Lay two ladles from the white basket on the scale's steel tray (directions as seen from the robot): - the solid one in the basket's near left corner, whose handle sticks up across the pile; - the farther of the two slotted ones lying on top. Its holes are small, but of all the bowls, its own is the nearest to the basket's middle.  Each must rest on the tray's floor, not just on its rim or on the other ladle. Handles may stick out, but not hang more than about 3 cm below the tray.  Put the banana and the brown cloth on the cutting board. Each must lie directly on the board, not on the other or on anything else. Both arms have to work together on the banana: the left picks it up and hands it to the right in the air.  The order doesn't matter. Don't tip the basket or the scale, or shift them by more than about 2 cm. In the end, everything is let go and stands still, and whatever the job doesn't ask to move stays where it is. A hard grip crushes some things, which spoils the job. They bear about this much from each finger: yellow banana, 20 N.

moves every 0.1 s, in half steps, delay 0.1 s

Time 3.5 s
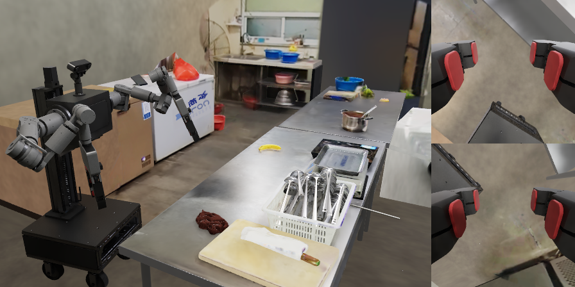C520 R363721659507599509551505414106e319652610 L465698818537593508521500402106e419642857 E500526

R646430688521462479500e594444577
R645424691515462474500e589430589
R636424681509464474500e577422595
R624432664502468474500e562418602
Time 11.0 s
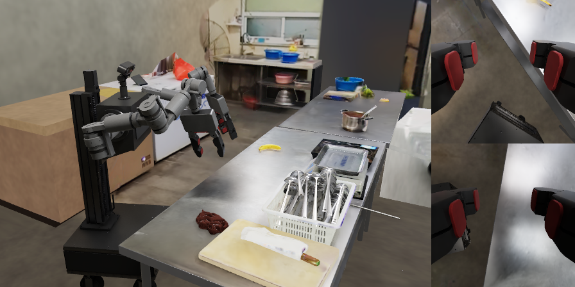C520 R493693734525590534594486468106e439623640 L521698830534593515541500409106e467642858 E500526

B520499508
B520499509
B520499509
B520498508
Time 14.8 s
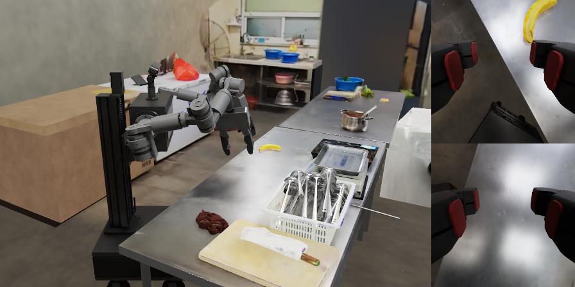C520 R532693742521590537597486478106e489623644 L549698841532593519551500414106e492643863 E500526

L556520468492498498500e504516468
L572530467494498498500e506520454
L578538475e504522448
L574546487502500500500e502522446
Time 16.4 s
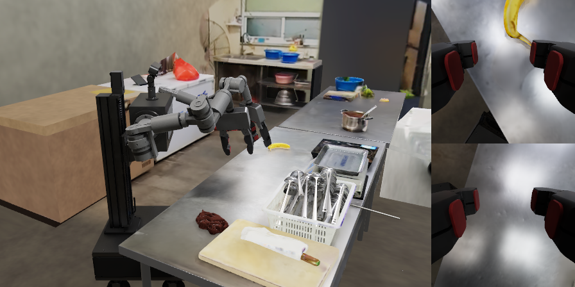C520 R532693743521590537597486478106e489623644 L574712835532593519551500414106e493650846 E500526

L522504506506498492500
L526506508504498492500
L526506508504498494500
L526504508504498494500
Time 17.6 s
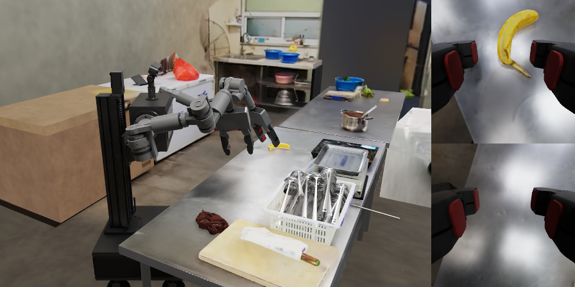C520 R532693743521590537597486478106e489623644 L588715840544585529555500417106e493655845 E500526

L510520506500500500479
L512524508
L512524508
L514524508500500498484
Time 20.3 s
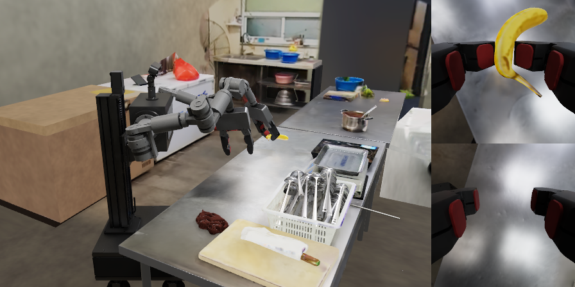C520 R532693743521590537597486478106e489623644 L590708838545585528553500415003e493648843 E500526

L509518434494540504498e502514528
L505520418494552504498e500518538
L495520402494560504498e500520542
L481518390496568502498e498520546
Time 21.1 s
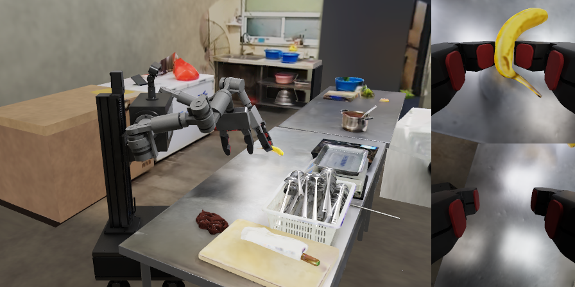C520 R532693742521590537597486478106e489623644 L582713796546586479466495406003e492656860 E500526

L391500391496574492498e486520552
L383498405494568490498e484518550
L381498421494562490498e484518548
L385498435494554492498e486514540
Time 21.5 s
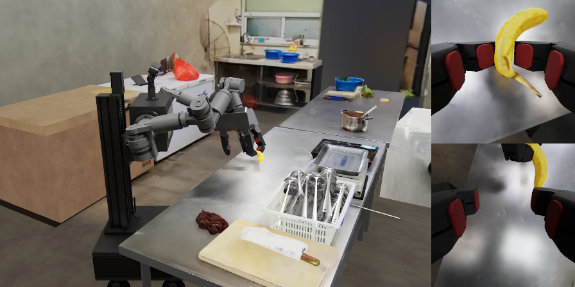C520 R532693742521590537597486478106e489623644 L558713774533582454422496437003e489660871 E500526

L398496449494544494498e488510530
L424498467496532496498e490506522
L456498482498518498498e494504514
L484500494498508498498e498502506
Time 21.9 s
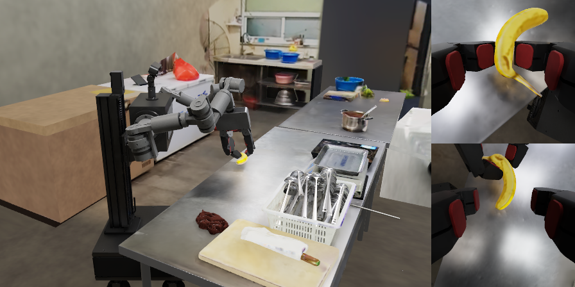C520 R532693742521590537597486478106e489623644 L539713764521580443407498463003e487661876 E500526

L496500498
hold
hold
hold
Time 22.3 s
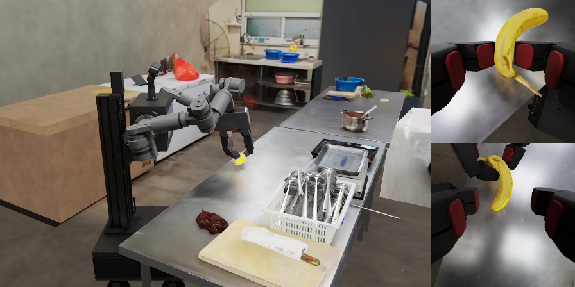C520 R532693742521590537597486478106e489623644 L538713764520579443406498465003e487661877 E500526

L496462492
L490424482
L488420478
L488432480e518472454
L492454486e514494454
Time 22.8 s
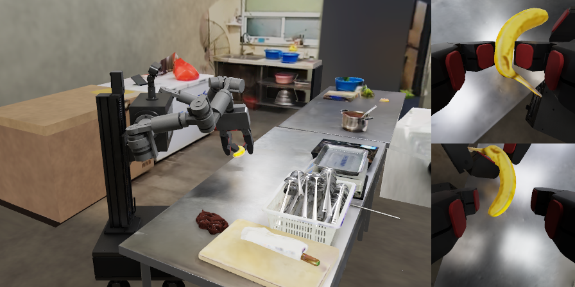C520 R532693743521590537597486478106e489623644 L536699760520579442406499466003e489654873 E500526

L492476490
L496488496
Le502502490
Le502504490
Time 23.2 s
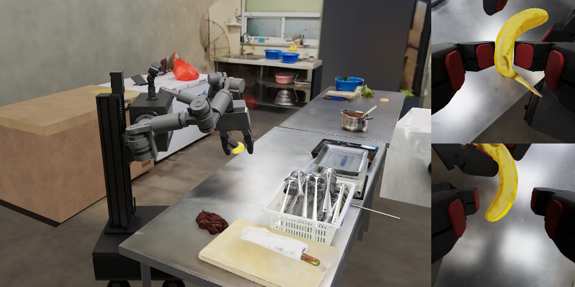C520 R532693743521590537597486478106e489623644 L535694759520579442406499466003e491653868 E500526

hold
hold
hold
R500500500500500498460
R500500500500500500460
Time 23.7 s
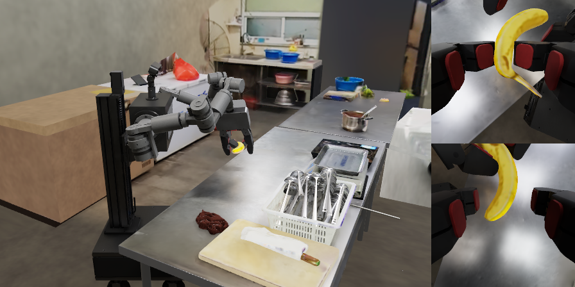C520 R532693743521590537597486478086e489623644 L535694759520579442406499465003e491653867 E500526

R502500500500500500460
R500500500500500500460
R500500500500498498478
R500502498498500500477
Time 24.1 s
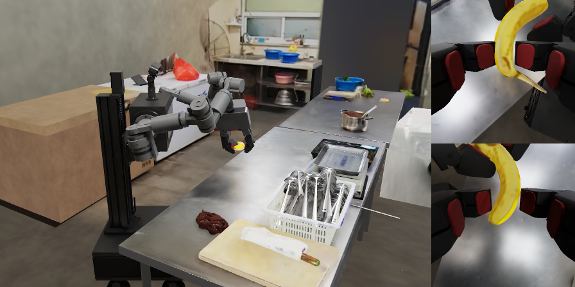C520 R533693742522590537596485478021e489623644 L534693758520579442406499466003e491653867 E500526

hold
hold
hold
hold
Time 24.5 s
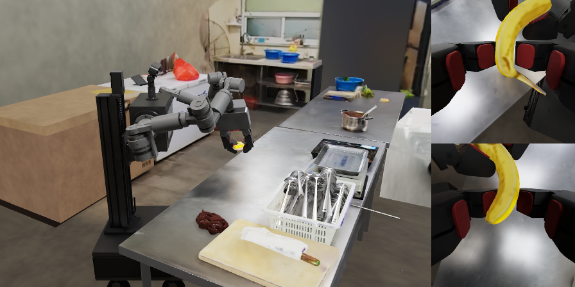C520 R533693742522591536596486478010e489623644 L534693758520579441406499466003e491653867 E500526

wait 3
L500500500500498500540
L500500500500498500540
L500498502500500502540
L498498500500500502526e502518474
L498498502500500500510e502524470
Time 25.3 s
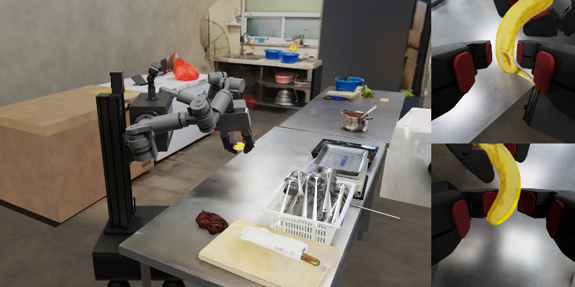C520 R533694741522591536596486478006e489623644 L535694759520579442406498465068e491654867 E500526

L498494502
L496486510
L494480516
L496478518e502504482
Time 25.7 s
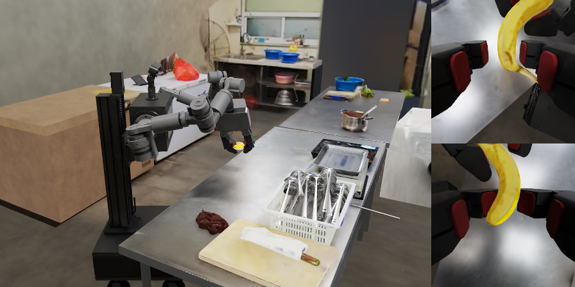C520 R533694742522591536596486478004e489623644 L534692760520579442406498465069e491655864 E500526

L496486510e502512472
L494486510
L496480516
L496478518
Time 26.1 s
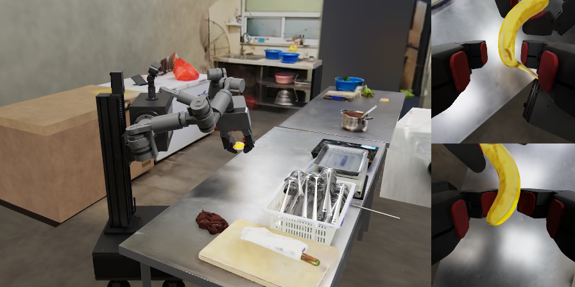C520 R533694742522591536596486478003e489623644 L533688763520579442406498465074e491655863 E500526

L494478518e502500482
L494478518e502500478
L492478516
L496488508
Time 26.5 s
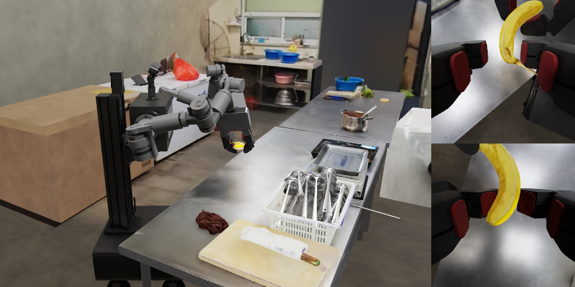C520 R533694742522591536596486478003e489622643 L532683766521579442406499465071e492653862 E500526

R502474462502516498497 L498470524500500500519
R505450426504532498497 L498446542500500500521e502466494
R509442412504538498497 L497436548500500500519e504462478
R509442410504538498497 L495438546500500502517
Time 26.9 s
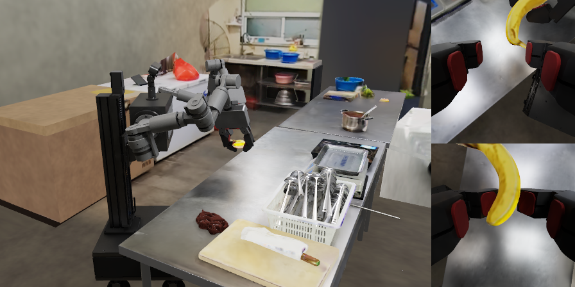C520 R533687732528590534592485463003e488619637 L532674773521579442407499464098e492648862 E500526

R509440412504538498497 L495438546
R509436412502538498497 L495436548e500462476
R507436412502536498497 L495440548496500498500
R505462450502520498497 L496462528504500502500
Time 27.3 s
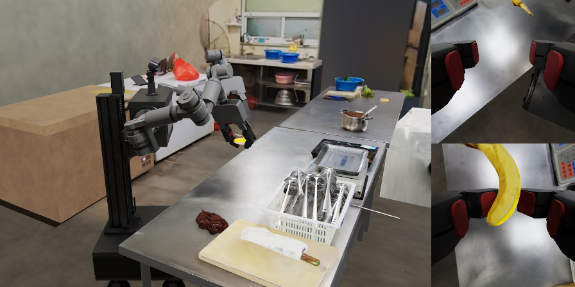C520 R535675713538589526578485439003e483608625 L532661783522578441407499464106e492640858 E500526

R505464450502522498498 L496460526506500504500e496448528
R505448424504532498498 L496446540498500500500e491450548
R507462450502520498498 L498464530502500504500
R507462450502522500498 L496462526502502504500
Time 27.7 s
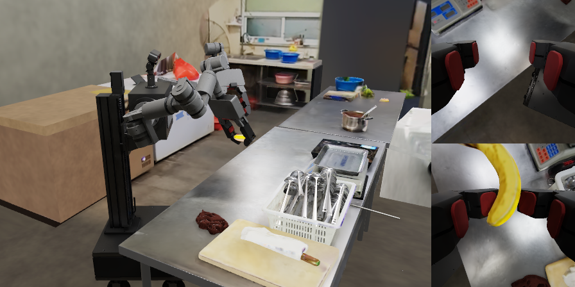C520 R536666700543588520565486425003e480598617 L532652790522579442407500463106e491630865 E500526

R505446426504534500498 L496444540e490452538
R507438412502538498498 L495440548496498498500e485450552
R505462450502520498498 L496462528502500504500
R502488488 L498488508504502506500
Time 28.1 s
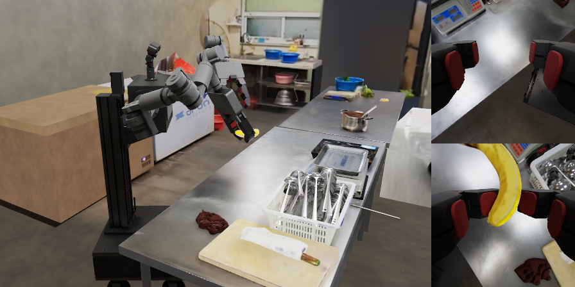C520 R537657687547587512547487413003e477588611 L532642797523578442407500464106e489621872 E500526

hold
hold
hold
hold
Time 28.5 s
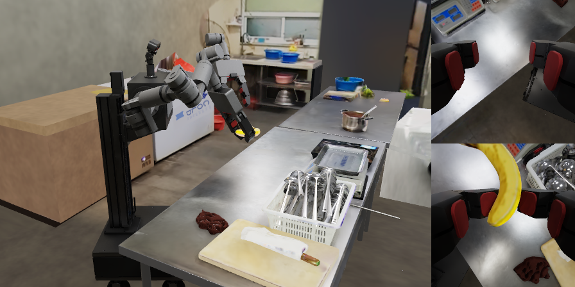C520 R537656685547587512546487412003e476586610 L531641798521579442407499464106e489618872 E500526

hold
hold
hold
hold
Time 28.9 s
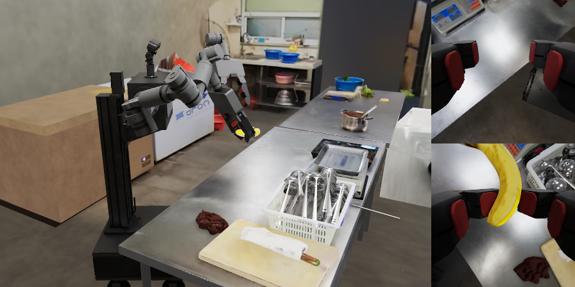C520 R537656685547587512546487412003e476586609 L531641798521579442407499464106e489618871 E500526

R508500494502504500498e500500498
R534502476508516502498e496506490
R567508447514532504498e494516478
R597516407520546506498e488526466
R616530361522558506498e482532456
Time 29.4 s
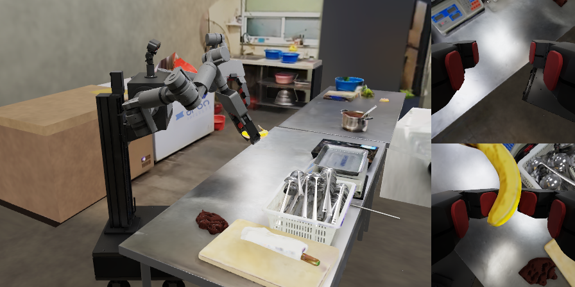C520 R547657678547587511531496405003e475589606 L531641798521579442407499464106e489618871 E500526

R620550309522570506498e477536452
R609572259518576508498e473540450
R579590211512580508498e469540450
R534604178506582506498e461538450
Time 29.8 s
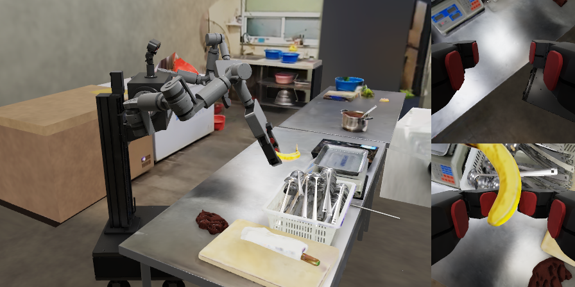C520 R571669634546589500478511403003e470597596 L531641798521579442407499464106e489618871 E500526

R484610166500580508498e457536451
R476562310498544506498e478518476
R452558321496538506498e476516478
R414576257494552506498e464522470
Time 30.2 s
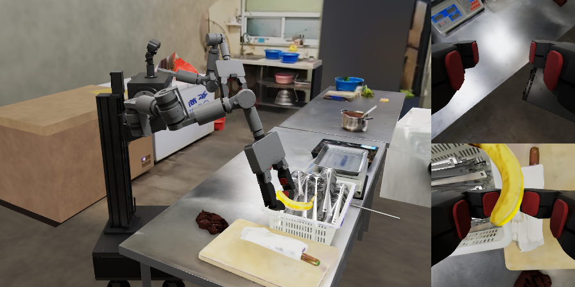C520 R569688577536591480435509424003e462603587 L531641797521579442406499465106e490618871 E500526

R386574249490554508498e464520470
R398552319492540508498e476514482
R435528399494522506498e488508492
R476508464498508502498e496502498
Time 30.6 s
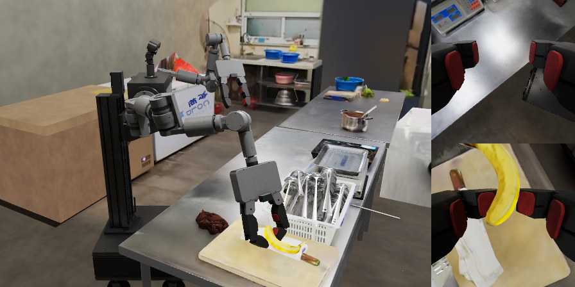C520 R548702532521591464414500449003e456607582 L531641797521579442406499465106e490618871 E500526

R498500494
hold
hold
hold
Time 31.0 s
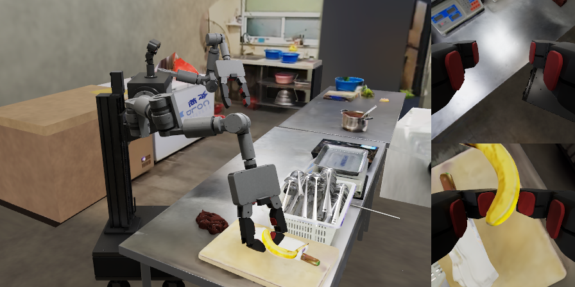C520 R546702530520591463413500451003e456607582 L531641797521579442406499465106e490618871 E500526

hold
R502510500
R502522500
R502528500500498500498
R502528500
R504524500
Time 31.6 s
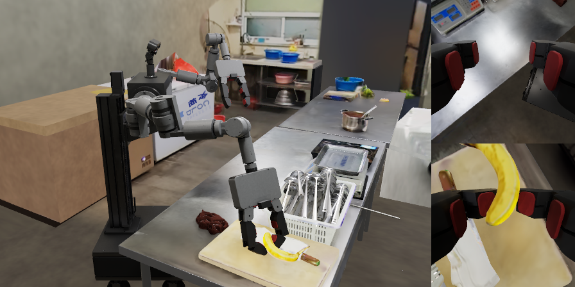C520 R548707530521591464413500450003e456609582 L531641797521579442406499465106e490618871 E500526

R504524498500498500498
R502526498
R502526500
R502526500500498500498
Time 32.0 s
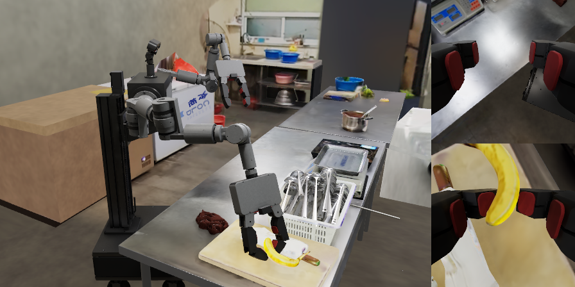C520 R549712530522591464414500449003e456611582 L531641797521579442406499465106e490618871 E500526

R504524500
R502522500
R500518500
R500506500500500500535
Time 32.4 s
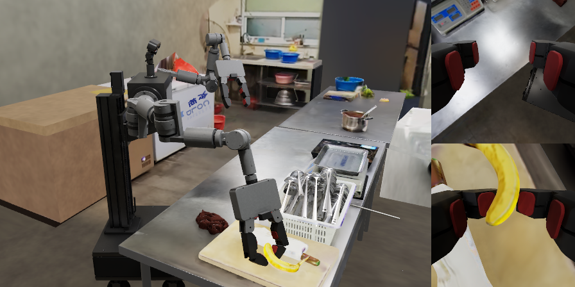C520 R549717530522591464414500448003e457613582 L531641797521579442406499465106e490618871 E500526

R498496500500500500535
R498490502500500500538
R498486504500500500519
R494474506500500500525
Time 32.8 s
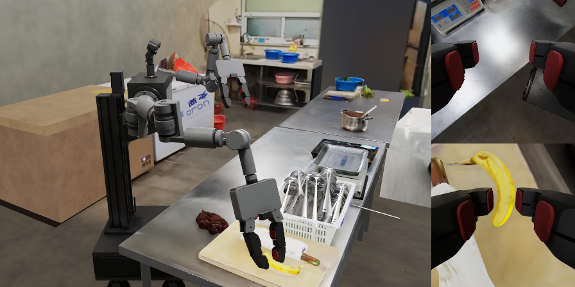C520 R549717531522591465414501448054e456613582 L531641797521579442406499465106e490618871 E500526

R494464508500500500527
R492442512500500500530
R490422518500500500530
R470430532504500502508
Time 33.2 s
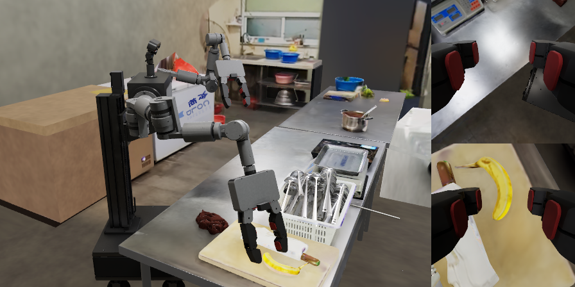C520 R547707534522591465415500448103e454609581 L531641797521579442406499465106e490618871 E500526

R454446544508498506500
R448452548508496506500
R446452547508496506500
R446452547510498506500
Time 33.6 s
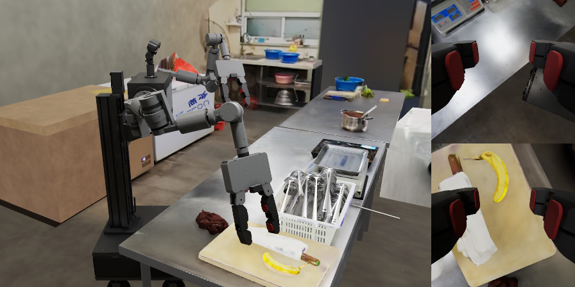C520 R539695543520593469416500446106e449604579 L531641797521579442406499465106e489618871 E500526

R448452550510498506500
R448454550508496506500
R448452550508496506500
R470472528506498504500
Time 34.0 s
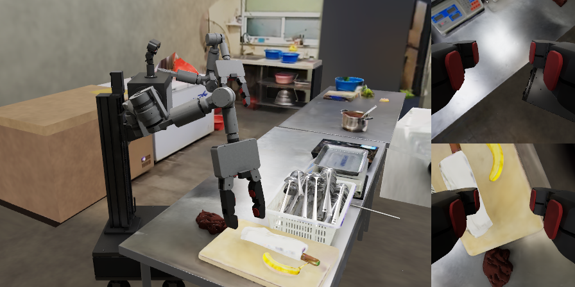C520 R527685553515596476417499444106e445602577 L531641797521579442406499465106e489618871 E500526

R494492506
hold
hold
hold
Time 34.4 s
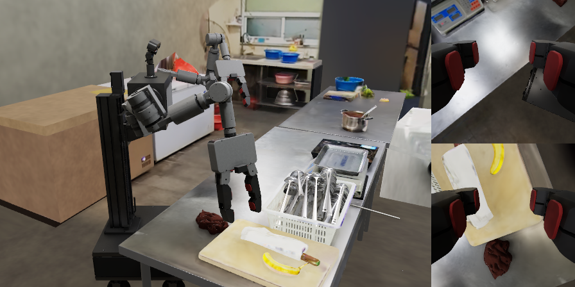C520 R525682556515597479418500443106e444601577 L531641797521579442406499465106e490618871 E500526

hold
R500506510e498502498
R498520540502498500500e494506496
R491540580508494502500e490512494
R475560614512492504500e486516492
R451574638514492508500e482520490
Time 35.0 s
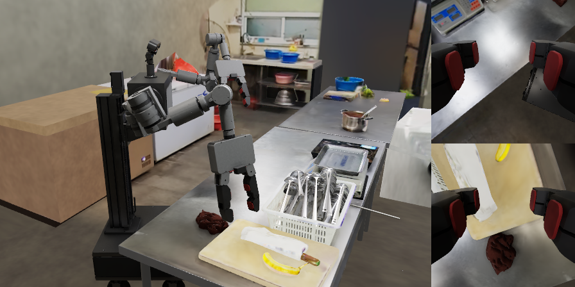C520 R523688568515597482419501441106e443602576 L531641797521579442406499465106e490618871 E500526

R423578651518492512500e480520490
R401576649520494514500e478518490
R391564633518496516500e480514492
R401546603514498516500e488510496
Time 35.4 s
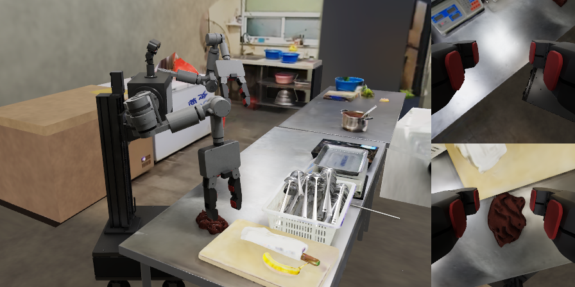C520 R506704599507600495422502437106e439606574 L531641797521579442406499465106e489618871 E500526

R435526561508498510500e494506498
R476510522e498500500
R496502504
hold
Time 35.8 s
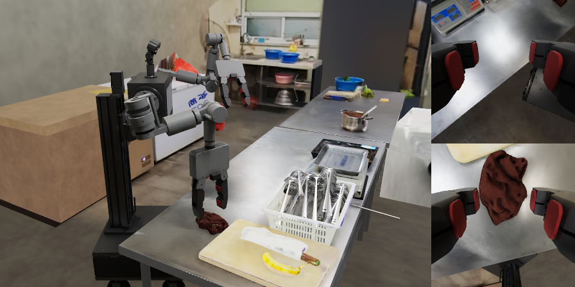C520 R495710610500600500423500436106e437608573 L531641797521579442406499465106e489618871 E500526

hold
hold
R502510500500500500460
R504522502500500500460
R504526502500500502494
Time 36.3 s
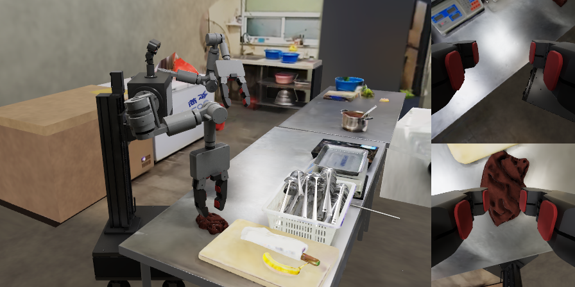C520 R495711610501600500423501436064e437608573 L531641797521579442406499465106e489618871 E500526

R504526502
R504528502500500500511
R504516502
R502516502
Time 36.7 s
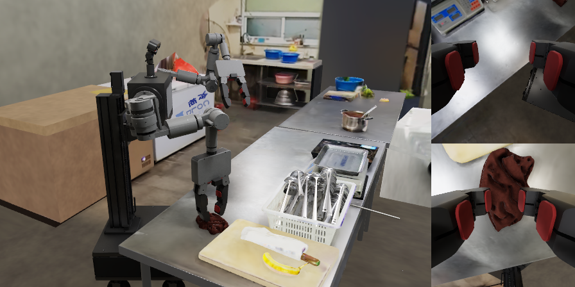C520 R496717611500600500423500437060e438609574 L531641797521579442406499465106e489618871 E500526

R500524500
R500524500500500500506
R498512500500500500460
R498502500500500500460
